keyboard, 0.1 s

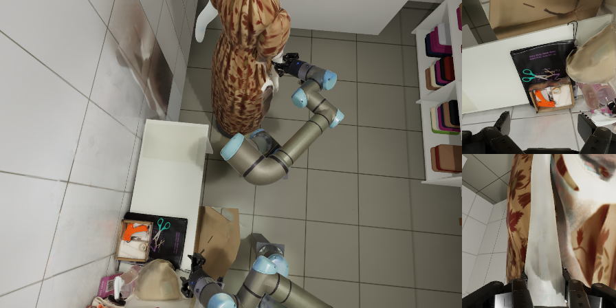R 225 1062 700, -61 47 63, -67 10 -73, 37. L -180 1027 -249, -52 83 18, -33 -1 -94, 81. Camera 1454, 0 98 20, 100 0 0

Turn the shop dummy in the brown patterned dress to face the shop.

R> x37 L> a6 f5 w28 e5 j1 x13
